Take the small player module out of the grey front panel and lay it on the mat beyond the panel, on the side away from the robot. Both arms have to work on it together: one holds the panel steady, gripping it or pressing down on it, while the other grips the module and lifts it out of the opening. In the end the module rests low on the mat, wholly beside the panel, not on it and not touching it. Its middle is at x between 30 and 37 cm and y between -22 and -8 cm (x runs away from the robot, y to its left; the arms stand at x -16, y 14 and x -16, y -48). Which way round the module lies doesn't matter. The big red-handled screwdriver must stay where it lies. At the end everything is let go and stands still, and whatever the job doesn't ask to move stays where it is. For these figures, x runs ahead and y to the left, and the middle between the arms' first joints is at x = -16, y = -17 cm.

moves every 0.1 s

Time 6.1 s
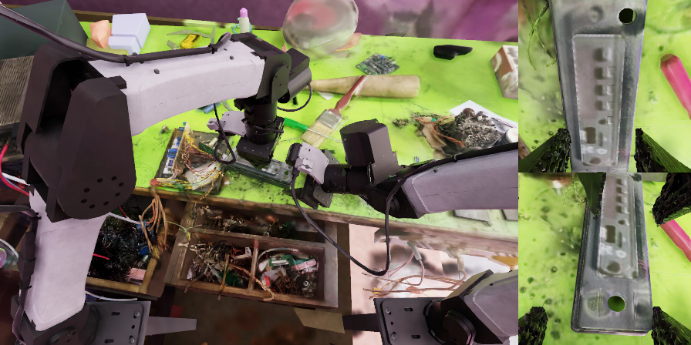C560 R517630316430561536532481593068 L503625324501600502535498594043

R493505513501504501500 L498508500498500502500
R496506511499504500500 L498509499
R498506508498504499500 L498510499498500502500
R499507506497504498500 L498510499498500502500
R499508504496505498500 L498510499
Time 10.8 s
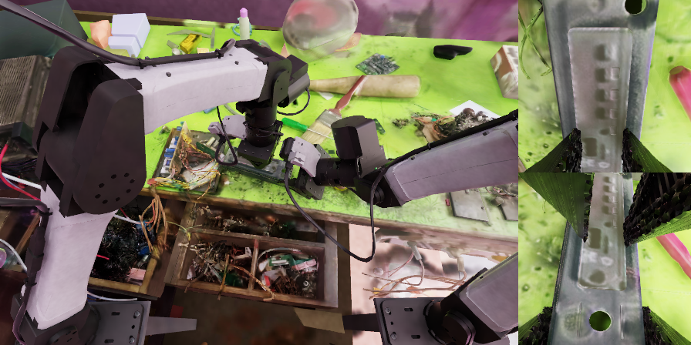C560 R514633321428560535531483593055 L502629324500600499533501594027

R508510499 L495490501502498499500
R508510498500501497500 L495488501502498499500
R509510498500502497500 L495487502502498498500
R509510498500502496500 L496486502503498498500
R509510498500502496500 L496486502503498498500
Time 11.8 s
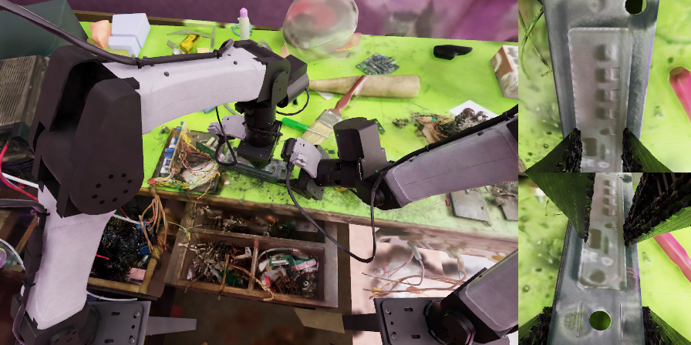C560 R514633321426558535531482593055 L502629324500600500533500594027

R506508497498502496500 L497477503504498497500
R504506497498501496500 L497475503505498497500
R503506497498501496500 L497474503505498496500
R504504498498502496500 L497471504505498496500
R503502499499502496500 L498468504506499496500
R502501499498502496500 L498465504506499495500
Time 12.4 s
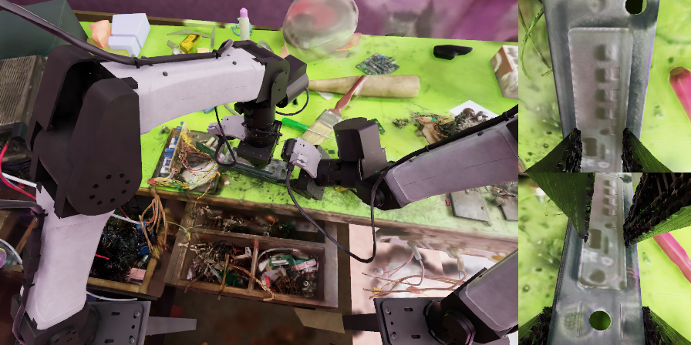C560 R514632321426557535530481593055 L502629324501600500533500594027

R502501500498502496500 L498465504506499495500
R502501500498502496500 L498466504506499495500
R502501500498502496500 L498466504506499495500
R502501500498502496500 L498466504506499495500
R502501500498502496500 L498466504506499496500
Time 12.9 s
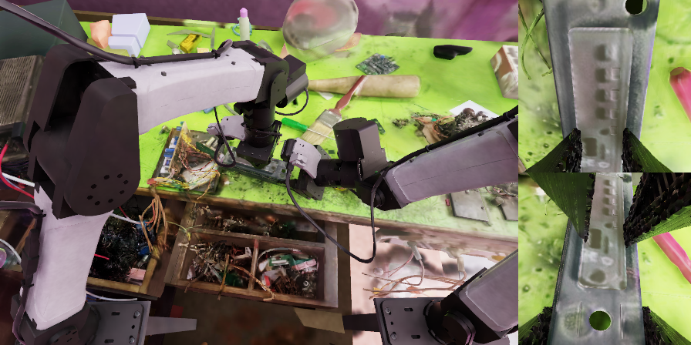C560 R514632321427558536530481593055 L502629324501600500533499595027

R502501500498502497500 L498466504506499496500
R502501500498502498500 L498466505505499496500
R502501500498502499500 L499467505505500496500
R503502499497502499500 L499469504505500496500
R503504498497502499500 L500473503505500497500
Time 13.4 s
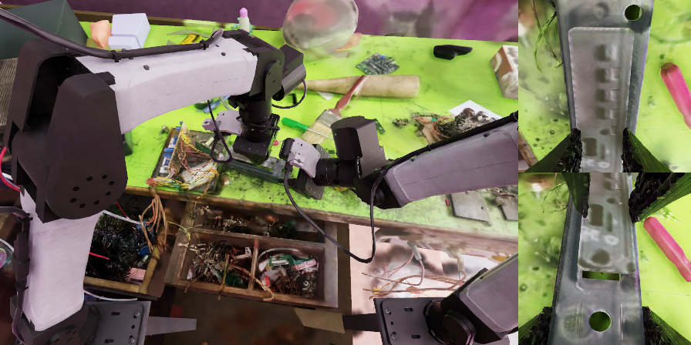C560 R514632321429560537531480593055 L501621324504600503531496595027

R501502498 L501485504504500498500
R500501498 L504504505
L505515504
R500501498 L505515504
R500501498 L505515504
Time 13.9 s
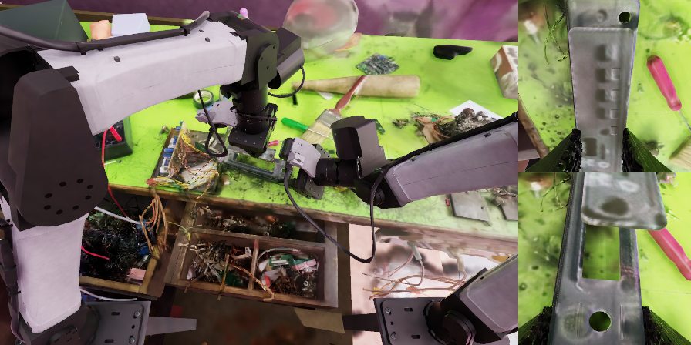C560 R514632321429561537531480593055 L500617325505600505531494595027

L505512504
R500501498 L506506504
L505500504
R500501498 L505498503
L503499501
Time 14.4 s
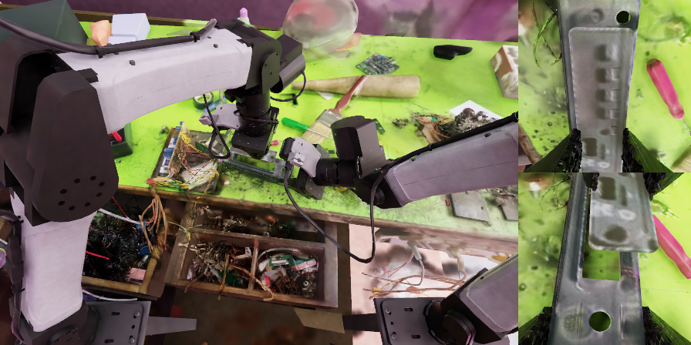C560 R515632321429561537532481593055 L501620326505600505531494595028

R500501498
hold
hold
hold
R498498498499499500514 L500496511502501500500
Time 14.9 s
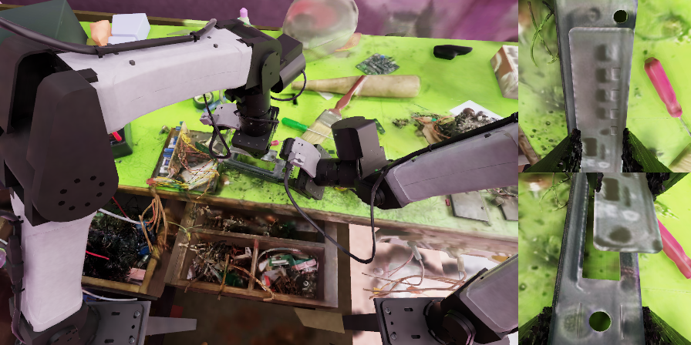C560 R515632321429560537532481593057 L501620326505600506531493595028

R496496497499499500513 L501492523505502499500
R496494498500499500508 L501492535508503498500
R496495498 L497495542509503499500
R496494498 L494499542508502499500
R499489496 L497503545509503499500
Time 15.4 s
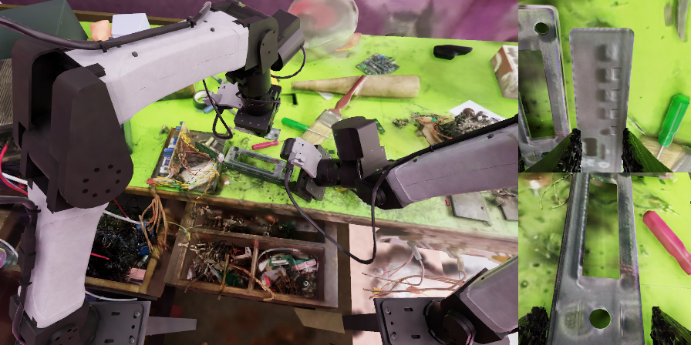C560 R515633321430561537533482593067 L503616339509598516532482593028

R502483494 L499504545510504499500
R504479493 L500505544510504498500
R508468494503498502500 L500507546510504498500
R510456496506498503500 L500509548511504498500
R509448500508497505500 L501509547511503498500
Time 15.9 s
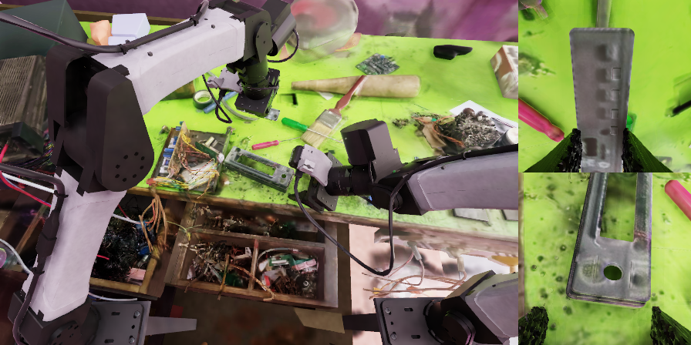C560 R521630313434568532533488594067 L504618356513595527534470589028

R509440502510497506500 L500510541510503498500
R509440499510496507500 L501510538510503498500
R509439497509495507500 L501508536510503497500
R501449501509495507500 L501507527507502498500
R494460506509494507500 L500507518505502499500
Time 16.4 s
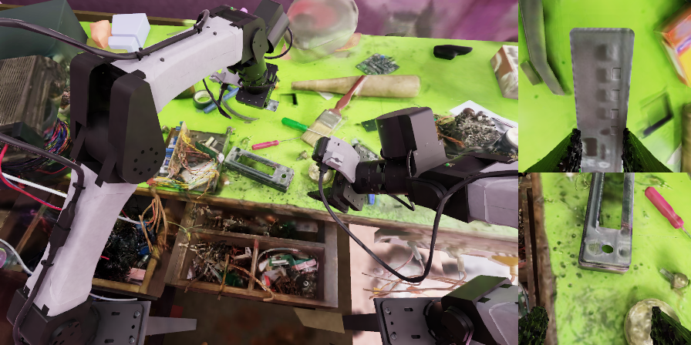C560 R529620308435569532535489593067 L504623366516593534536463586028

R488465511510494507500 L500506511503501500500
R486463516513495508500 L500507508
R485460520514495509500 L499511507501501501500
R485459521515495510500 L499513506
R486462520514496509500 L498514505500501501500
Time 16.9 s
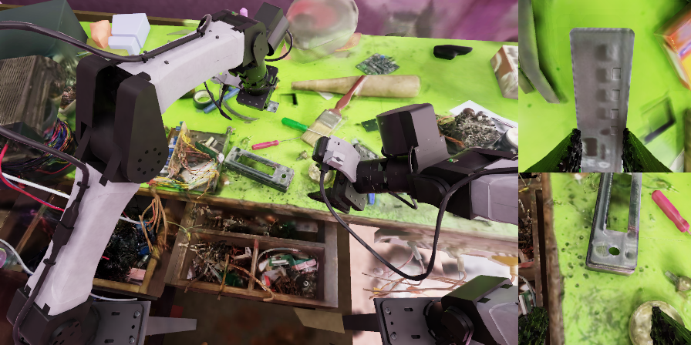C560 R528617308433568531532489594067 L504625367515593534536463585028

R490470516512497507500 L498513505
R493481511509498505500 L498513505499500501500
R496489508506500503500 L498514504
R498495505503500501500 L497516503
R499498503 L496514501
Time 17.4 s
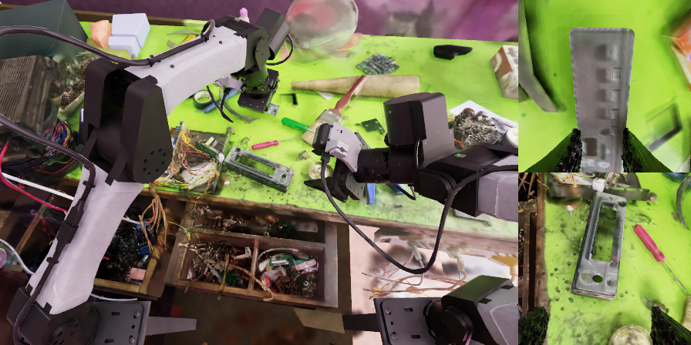C560 R526611311429561535530482594067 L504628368515593534537463585028

L495513501498500501500
L495516500
L495516500498500502514
L495514500498500502514
L495514501498500502510
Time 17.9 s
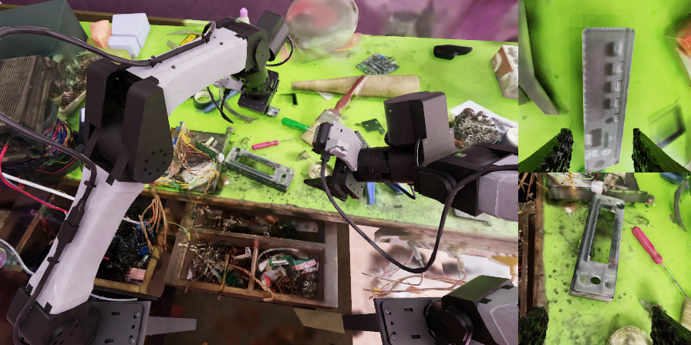C560 R526611312429561535530482593067 L504629368515593533537464586040

L495512501
R501502500 L496509501
R501502500 L496506502
R501502500 L497501502500500500500
R501502499 L497496503501500500500
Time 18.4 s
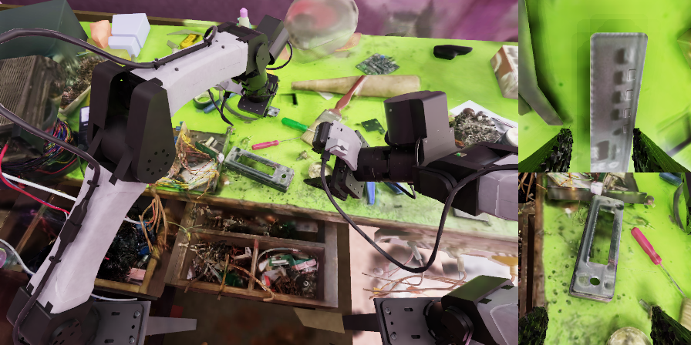C560 R526611312429561535530481593067 L504631368514594532537465586040

R501502499 L499487503502500499500
R501502499 L500480503504500498500
R501502499 L501469504505500497500
R501502499 L501460504507500496500
R501502499 L502454504508500495500
R501502499 L502449504509500494514
R501502499 L502449504509500494514
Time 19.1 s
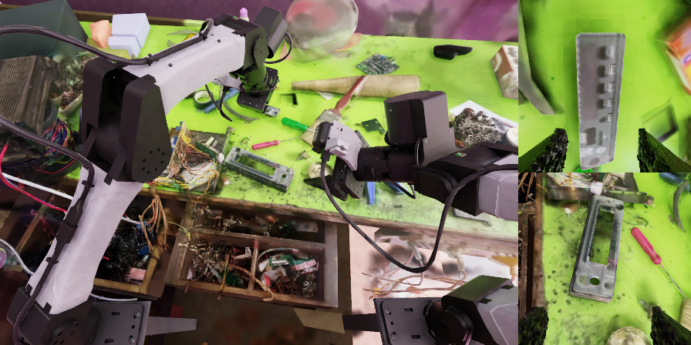C560 R526611312429561535531481593067 L504626368515592535536462585050

R501502499 L501455503508500495508
R501502499 L501463502506500496500
L500468501505500497500
L500467501506500496500
L500464502506500496500
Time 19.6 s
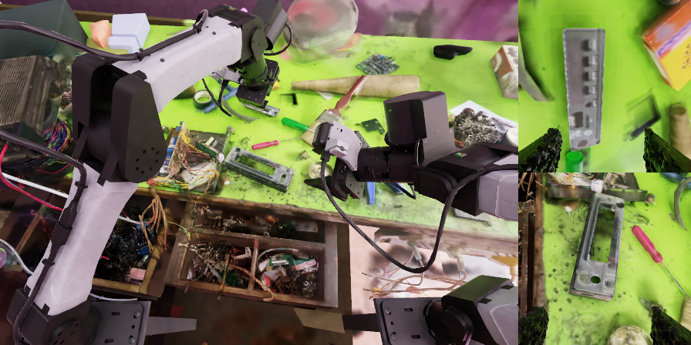C560 R526611312429561535531482593067 L504621369517591538536459584054

L500462501506501496500
L501464502506500496500
L500466502506500496500
L500467501506500496500
L500467501506500496500
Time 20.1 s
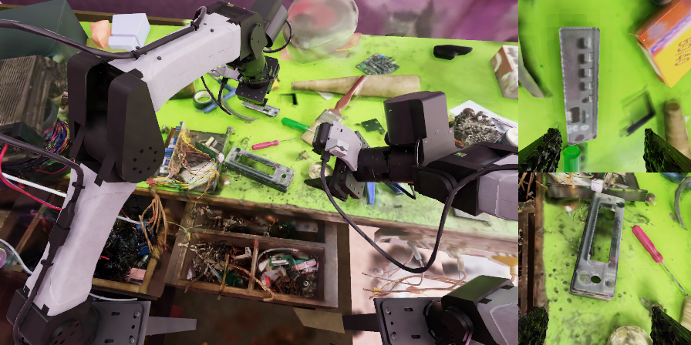C560 R526611312429561535531482593067 L504620369518591538536458583054

L500469501505500496500
L500472501505500497500
L501476502504500497500
L500484501503500498500
L500493501
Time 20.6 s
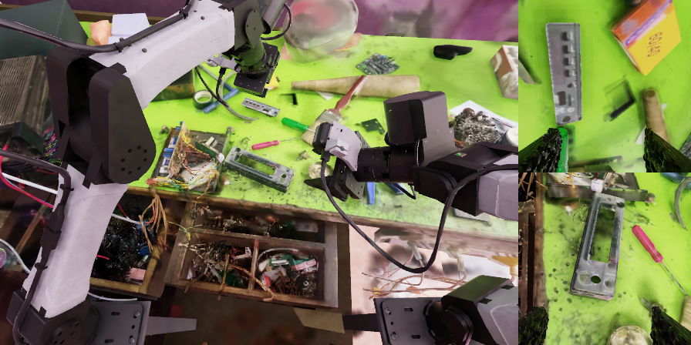C560 R526611312429561535531482593067 L504612369520588543534453581054

hold
L500503500
L500503500
L501503500
L500503500
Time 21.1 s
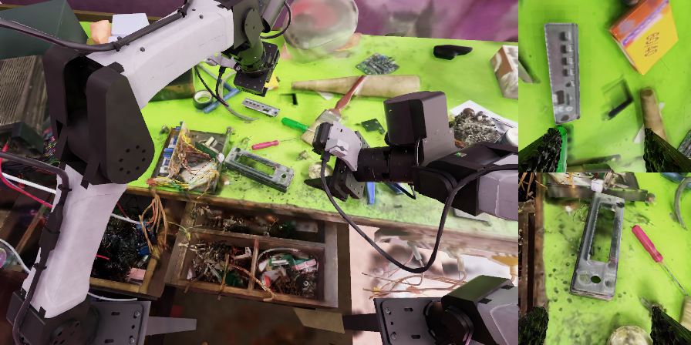C560 R526611312429561535531482593067 L504611370520588543534453581054

L500503500
L500503500
L500503500
L500503500
L501502500
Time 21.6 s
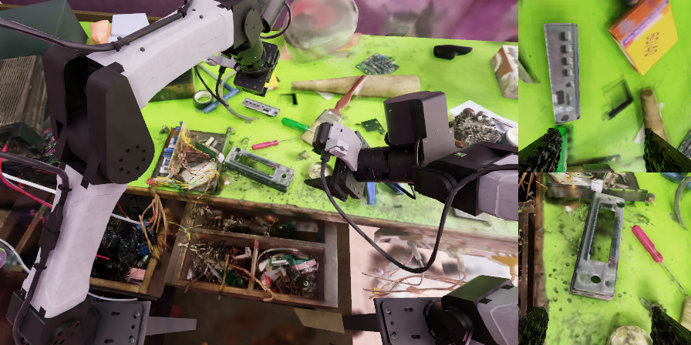C560 R526611312429561535531482593067 L504611370520588543534453581054

L500503500
L500502500
L500503500
L501502500
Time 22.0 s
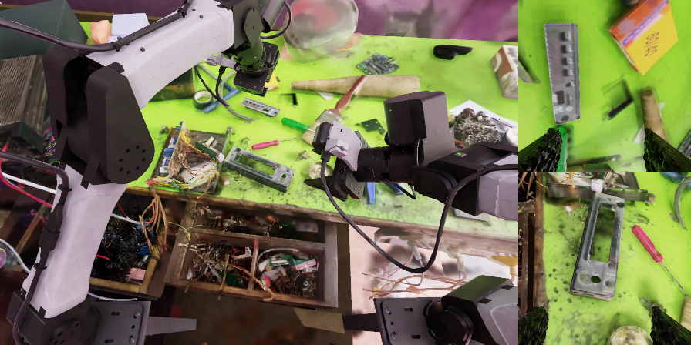C560 R526611312429561535531482593067 L504611370520588543534453581054

L500502500
L500502500
L500502500
L500502500
L500502500
L500502500
done
